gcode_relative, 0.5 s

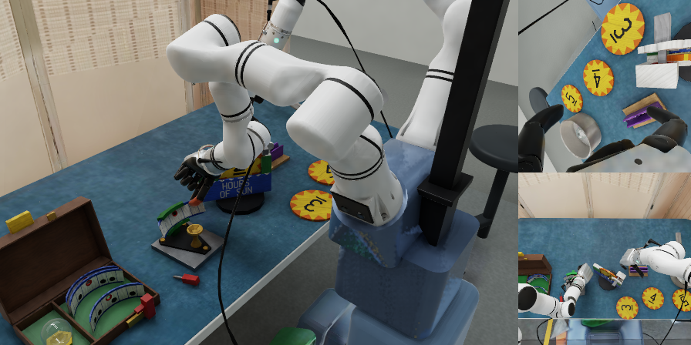R 405 -162 234, -41 -36 -84, 57 62 -54, 98, tips -1 72 143, -9 155 156, -18 81 95, -35 85 84, -51 84 72. L 429 122 78, 5 40 -92, 73 -64 -24, 2, tips -1 95 114, 20 103 151, 26 76 99, 42 76 86, 54 81 69. Camera -267 719 762, 53 -65 -55, -77 -63 0

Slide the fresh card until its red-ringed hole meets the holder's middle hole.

T1 G91 G1 X0.0 Y0.0 Z0.0 A0.0 B0.0 C0.0 S102.6
T2 G91 G1 X0.6 Y1.3 Z-0.5 A0.5 B0.1 C1.1 S0.0
